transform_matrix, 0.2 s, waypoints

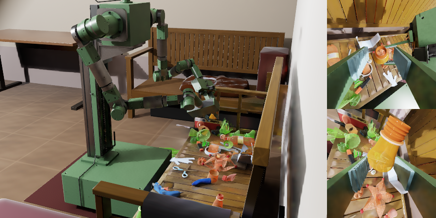R 553 39 245, 31 67 -67, 92 -4 39, 45. L 542 88 309, 58 -48 -66, -38 -87 30, 47. Base. Camera 872 -1655 916, -31 89 -34, 94 33 0
right matrix: -0.238 0.919 0.313 0.553 0.737 -0.039 0.674 0.039 0.632 0.392 -0.669 0.245; gripper: 0.045
left matrix: 0.721 -0.383 0.578 0.542 -0.078 -0.873 -0.482 0.088 0.689 0.302 -0.659 0.309; gripper: 0.047
base: 0.000 0.000 0.000

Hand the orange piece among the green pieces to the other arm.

right matrix: -0.237 0.919 0.315 0.553 0.739 -0.040 0.673 0.038 0.631 0.392 -0.669 0.245; gripper: 0.041
left matrix: 0.721 -0.383 0.578 0.541 -0.078 -0.873 -0.482 0.087 0.689 0.302 -0.659 0.303; gripper: 0.046
